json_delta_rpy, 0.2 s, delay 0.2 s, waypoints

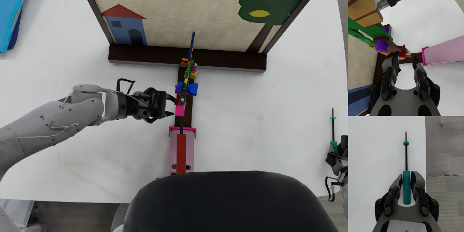R 275 -494 31, 72 -3 -69, -6 -100 -1, 21. L 379 45 150, 11 -87 -49, -96 4 -27, 32. Camera 193 31 1072, 17 0 -99, 1 -100 0

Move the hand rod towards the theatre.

{"right": {"position": {"x": -0.7, "y": 0.2, "z": 12.5}, "rotation": {"roll": -0.5, "pitch": 0.4, "yaw": 0.5}, "grip": 0.00}, "left": {"position": {"x": -0.7, "y": 8.0, "z": 6.1}, "rotation": {"roll": 0.0, "pitch": -0.1, "yaw": -0.5}, "grip": 0.27}}
